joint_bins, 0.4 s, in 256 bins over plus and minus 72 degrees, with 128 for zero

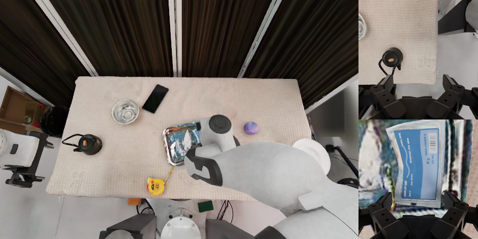R joints 28 20 -5 -144 6 163 -42, 425 -78 20, -1 0 -100, 25 -97 0, 85. L joints 12 -42 19 -152 13 111 65, 279 436 318, 0 0 -100, -100 -2 0, 85. Camera 217 30 897, 37 3 -93, 8 -100 0

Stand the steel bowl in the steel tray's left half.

131 117 126 129 125 115 134 255 128 128 128 128 128 128 128 255
